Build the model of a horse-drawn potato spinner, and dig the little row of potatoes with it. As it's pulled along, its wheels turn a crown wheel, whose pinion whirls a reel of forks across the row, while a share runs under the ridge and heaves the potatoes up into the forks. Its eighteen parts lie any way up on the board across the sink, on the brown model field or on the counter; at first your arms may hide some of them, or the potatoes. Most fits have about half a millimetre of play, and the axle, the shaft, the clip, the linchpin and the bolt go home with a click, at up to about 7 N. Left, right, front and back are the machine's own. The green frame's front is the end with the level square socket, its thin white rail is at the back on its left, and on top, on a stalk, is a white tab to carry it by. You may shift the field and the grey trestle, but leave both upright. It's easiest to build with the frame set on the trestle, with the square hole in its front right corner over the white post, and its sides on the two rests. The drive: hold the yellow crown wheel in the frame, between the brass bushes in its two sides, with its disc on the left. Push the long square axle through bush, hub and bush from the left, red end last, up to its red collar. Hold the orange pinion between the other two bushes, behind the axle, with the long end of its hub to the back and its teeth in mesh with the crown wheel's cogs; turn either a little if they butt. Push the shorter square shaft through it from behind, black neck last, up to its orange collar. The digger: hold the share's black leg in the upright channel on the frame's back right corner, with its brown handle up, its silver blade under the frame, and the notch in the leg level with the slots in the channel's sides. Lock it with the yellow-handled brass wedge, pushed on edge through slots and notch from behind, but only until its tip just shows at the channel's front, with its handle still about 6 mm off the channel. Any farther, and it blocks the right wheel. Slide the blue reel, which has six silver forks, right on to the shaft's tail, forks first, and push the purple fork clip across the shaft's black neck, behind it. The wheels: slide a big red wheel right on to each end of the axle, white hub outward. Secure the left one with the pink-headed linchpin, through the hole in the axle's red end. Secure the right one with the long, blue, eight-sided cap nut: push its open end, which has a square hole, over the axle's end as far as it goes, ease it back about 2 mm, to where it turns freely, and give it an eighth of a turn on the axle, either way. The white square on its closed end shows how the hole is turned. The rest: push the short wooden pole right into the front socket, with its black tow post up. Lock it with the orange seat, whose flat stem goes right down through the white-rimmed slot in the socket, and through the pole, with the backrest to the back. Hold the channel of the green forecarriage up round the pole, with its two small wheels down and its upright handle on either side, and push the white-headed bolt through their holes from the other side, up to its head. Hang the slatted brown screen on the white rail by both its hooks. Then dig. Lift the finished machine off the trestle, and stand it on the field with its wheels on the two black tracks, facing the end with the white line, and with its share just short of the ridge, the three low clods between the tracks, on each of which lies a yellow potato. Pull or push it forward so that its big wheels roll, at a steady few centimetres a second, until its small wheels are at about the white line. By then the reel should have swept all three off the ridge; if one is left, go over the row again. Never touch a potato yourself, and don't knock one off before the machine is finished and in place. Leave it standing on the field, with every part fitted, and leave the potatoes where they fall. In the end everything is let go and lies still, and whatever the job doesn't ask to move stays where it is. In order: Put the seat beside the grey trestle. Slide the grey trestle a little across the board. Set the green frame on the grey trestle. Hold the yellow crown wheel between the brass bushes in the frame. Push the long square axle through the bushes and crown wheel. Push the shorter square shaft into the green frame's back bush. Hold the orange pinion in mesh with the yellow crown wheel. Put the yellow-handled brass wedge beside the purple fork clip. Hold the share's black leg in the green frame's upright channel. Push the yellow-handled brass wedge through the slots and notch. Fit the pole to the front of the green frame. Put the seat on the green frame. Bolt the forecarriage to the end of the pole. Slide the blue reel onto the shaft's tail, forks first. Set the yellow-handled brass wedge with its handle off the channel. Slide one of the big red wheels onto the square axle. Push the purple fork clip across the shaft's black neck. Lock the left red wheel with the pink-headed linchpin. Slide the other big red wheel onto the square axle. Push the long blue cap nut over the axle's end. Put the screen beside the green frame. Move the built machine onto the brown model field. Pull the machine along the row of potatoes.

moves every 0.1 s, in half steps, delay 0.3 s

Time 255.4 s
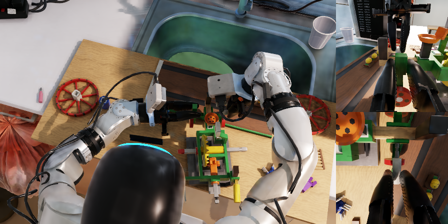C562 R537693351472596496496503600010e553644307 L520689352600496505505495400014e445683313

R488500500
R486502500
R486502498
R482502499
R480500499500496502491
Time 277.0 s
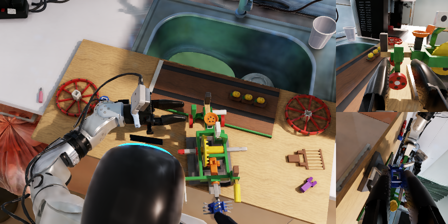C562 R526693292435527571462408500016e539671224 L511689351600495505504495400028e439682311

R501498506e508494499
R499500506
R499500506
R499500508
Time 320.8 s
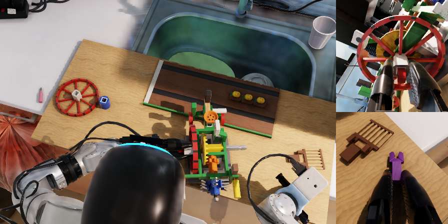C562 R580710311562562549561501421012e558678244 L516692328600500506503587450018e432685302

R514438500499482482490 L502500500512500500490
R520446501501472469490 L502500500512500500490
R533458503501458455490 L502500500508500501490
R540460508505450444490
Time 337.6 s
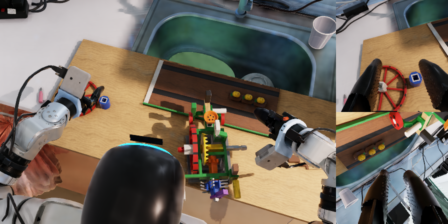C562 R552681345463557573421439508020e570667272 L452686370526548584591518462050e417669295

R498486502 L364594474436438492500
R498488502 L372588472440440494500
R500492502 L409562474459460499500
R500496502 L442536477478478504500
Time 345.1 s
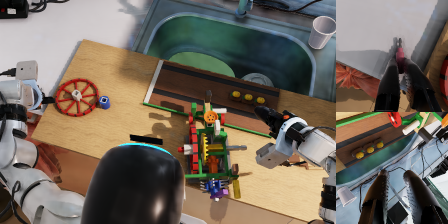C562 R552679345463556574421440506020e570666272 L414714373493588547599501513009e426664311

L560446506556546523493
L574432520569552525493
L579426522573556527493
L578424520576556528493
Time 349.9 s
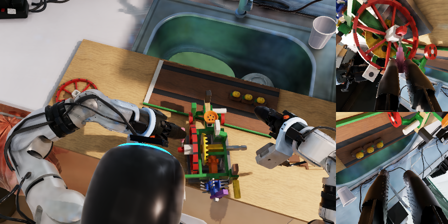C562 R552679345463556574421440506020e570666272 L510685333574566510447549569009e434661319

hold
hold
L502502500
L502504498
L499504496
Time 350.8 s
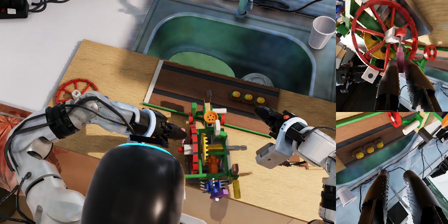C562 R552679345463556574421440506020e570666272 L510686333574566511447549569009e434662318

L499506496
L499508496
L499508496
L499508496
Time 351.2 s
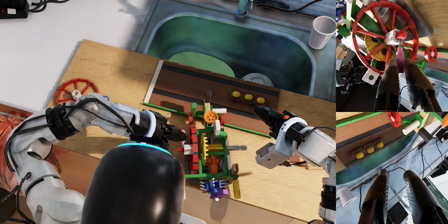C562 R552679345463556574421440506020e570666272 L510686332575566510447549570009e434662318

L499506496
L500504498
hold
hold
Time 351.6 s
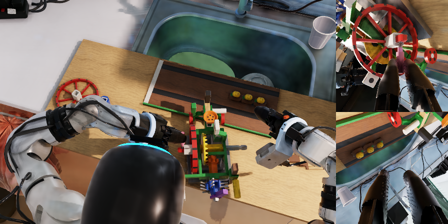C562 R552679345463556574421440506020e570666272 L510687332574566511447549570009e434663318

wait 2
L500502498496500501493
L500502498494500501493
L500504498488500500493
L500504500484500499493
L498504500481502497493
L498502500481500497493
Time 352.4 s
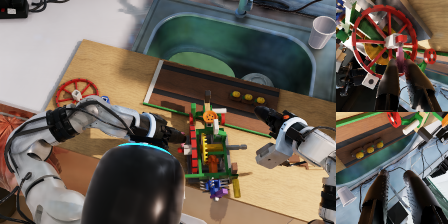C562 R552679345463556574421440506020e570666272 L510688332574566510447550568009e434663318

L497504496486502500493
L499508492488502502493
L498512488490504504493
L498514486492504503493
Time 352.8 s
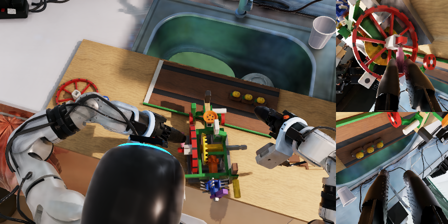C562 R552679345463556574421440506020e570666272 L510688332576565503448558563009e434663318

L498512486494506503493
L498510486496506503493
L498508490
L498506490
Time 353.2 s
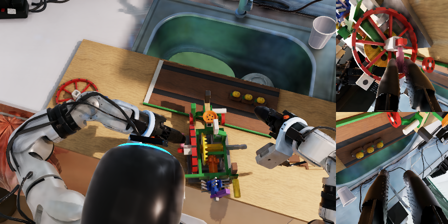C562 R552679345463556574421440506020e570666272 L510689332575566501447560560009e434663318

L498506490
L498506490
L498506490
L498506490
L498506490
L499504494498502500493
L502500498
L502500498498500500516
L500502498498500500516
L500500498498500500511
L502494502
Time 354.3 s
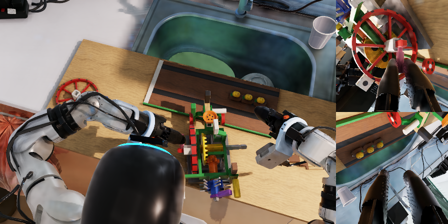C562 R552679345463556574421440506020e570666272 L510690331575566500447560560010e434664318

L502494502
L501494504
L501496504
L492490503
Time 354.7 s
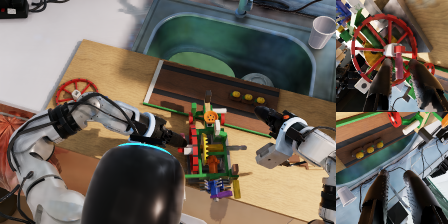C562 R552679345463556574421440506020e570666272 L510691330575567498447560560023e434664318

L486482502
L466474505502496502500
L451470508503492504500
L426480528504478512500
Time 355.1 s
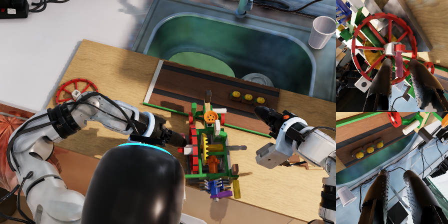C562 R552679345463556574421440506020e570666272 L509690331575566499447561559023e434663318

L412492543505468519500
L394508556505462528500
L386520561504462534500
L378526562502466536500
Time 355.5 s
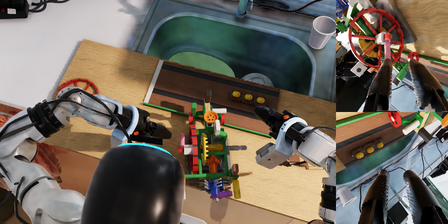C562 R552679345463556574421440506020e570666272 L498686335571570508438556555023e428658314

L375530563498470539500
L369532564499472541500
L365534565497472543500
L362536563503474540500
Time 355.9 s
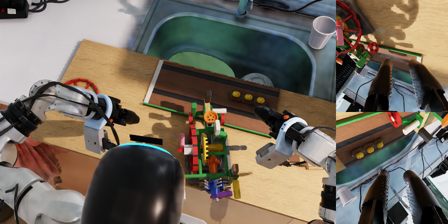C562 R552679345463556574421440506020e570666272 L479688345553582523419541541023e423653309

L362536563506476536500
L360534563515480530500
L361532565523482527500
L362528563526484524500
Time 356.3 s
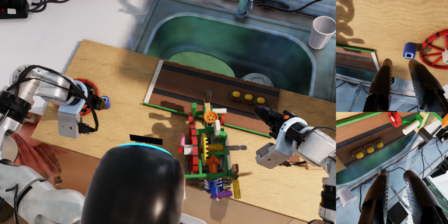C562 R552679345463556574421440506020e570666272 L457694357529591530406521528023e423651310

L371522564528484522500
L411514541517490517500
L450508516506494513500e500492498
L480504501501498508500
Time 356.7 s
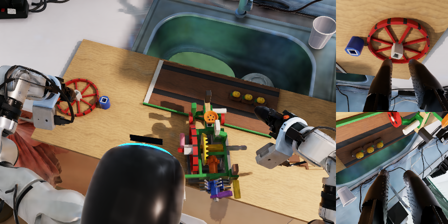C562 R552679345463556574421440506020e570666272 L437699368516589543402507521023e423653309

L486504498
L487504496
L488502498
L489502498
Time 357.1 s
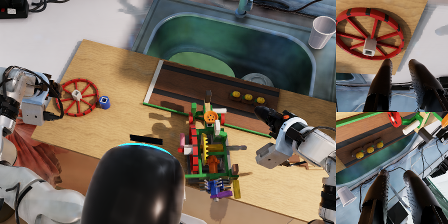C562 R552679345463556574421440506020e570666272 L429700372510587548402501518023e423652309

L492502499
L496500501
hold
hold
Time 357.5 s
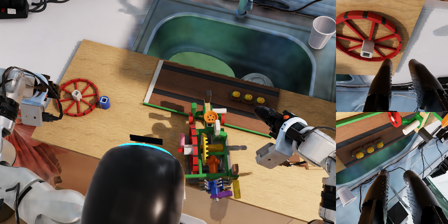C562 R552679345463556574421440506020e570666272 L428701372509587548402500517023e422652309

hold
L500506500
L500512500
L502522502
L505530505502500498500
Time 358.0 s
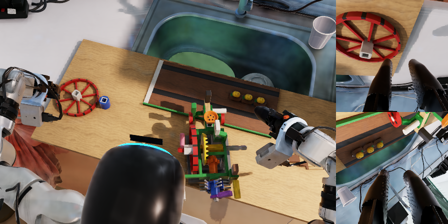C562 R552679345463556574421440506020e570666272 L428701372508587548401500517023e422652309

L507524505
L507520507
L505520507
L505522507e505500505
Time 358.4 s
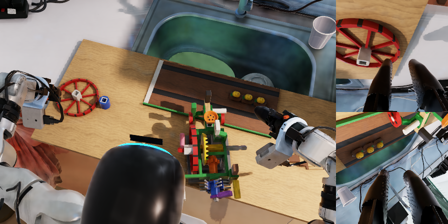C562 R552679345463556574421440506020e570666272 L428705372508587548401499517023e422654309

L501518506e503496504
L503516504
L503518504
L507516507
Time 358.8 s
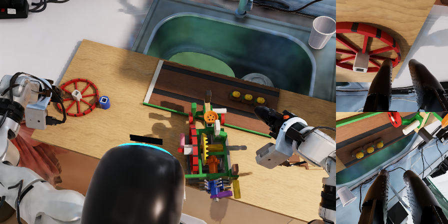C562 R552679345463556574421440506020e570666272 L428708373508587549402499517023e423655310

L507514507
L503508506502500500478
L502504502502500500478
L502502500500500500491
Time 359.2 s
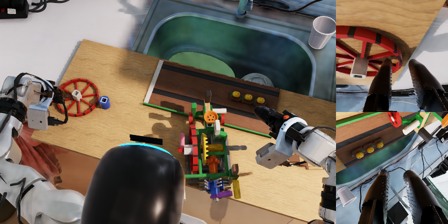C562 R552679345463556574421440506020e570666272 L428710374508587549401500517023e424655311

hold
hold
hold
hold
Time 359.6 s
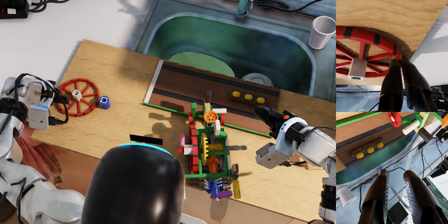C562 R552679345463556574421440506020e570666272 L428711375508587549401500517004e424656311

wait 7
L502492500
L502482500
L502460500
L500438502
R484492503497496492500 L516428499503504495498
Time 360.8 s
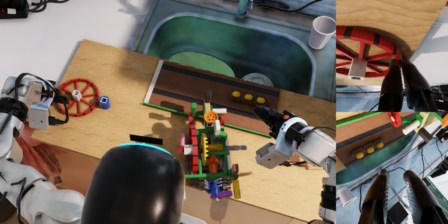C562 R552679345463556574421440506020e570666273 L428711374507587549401499517004e424655311

R469484507491494485500 L534430496503508491498
R431470513487482468500 L572440492502516488498
R405466516483476456500 L602444489502522486498
R383472515490466449514 L625446486503530483498
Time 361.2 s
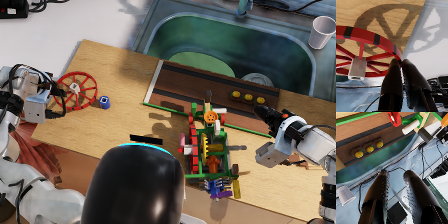C562 R551678346464558573419442506020e570664275 L429701374508587549402499518004e424651311

R379488514493462446514 L637444486506534485498e514480512
R377496516501460447508 L638444488508534487498e521480519
R384496519510458448500 L634450486506532489498
R392506520517460455500 L624460488502528489498
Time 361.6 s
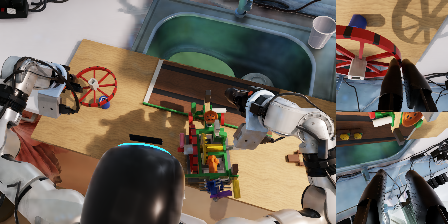C562 R533667350469568567406467491030e568654288 L446692373520585548405505531004e426648312

R403510524524462460500 L616460489503526491498
R411512523525464468500 L604462491503520491498
R415508524528466473500 L592466493503516493498
R452504518519480483500 L558476497501508494498
